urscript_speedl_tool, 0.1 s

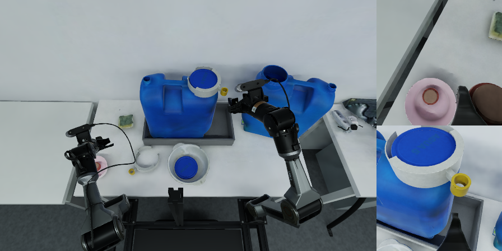R 193 570 453, -28 58 77, 94 0 34, 54. L -390 778 362, -28 79 54, 90 3 43, 42. Camera 996, 2 86 51, 100 -2 0

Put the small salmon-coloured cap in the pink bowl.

speedl(in_tool([0.000, 0.000, 0.000, 0.00, 0.00, 0.00]), a=5) # right
rq_move(117) # right
speedl(in_tool([-0.173, -0.137, 0.152, 0.30, -0.48, -0.50]), a=5) # left
rq_move(178) # left
